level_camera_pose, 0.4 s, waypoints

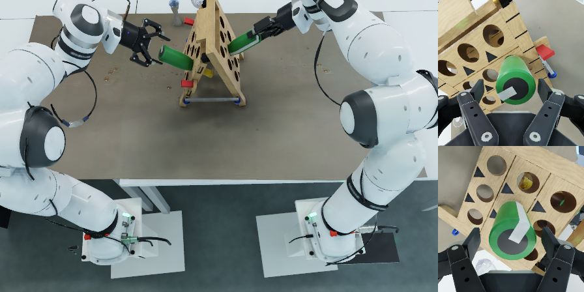R 107 909 794, -76 65 -3, -56 -68 -46, 80. L -198 904 731, 77 64 0, -33 40 -85, 80. Camera 1160, -1 92 39, 100 2 0
R527727448424565497444432454080 L451726433577564500467540415080

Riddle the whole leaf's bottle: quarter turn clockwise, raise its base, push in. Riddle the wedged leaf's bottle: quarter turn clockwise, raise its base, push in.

R541714448424565497443432454080 L433708431576565500466540415080
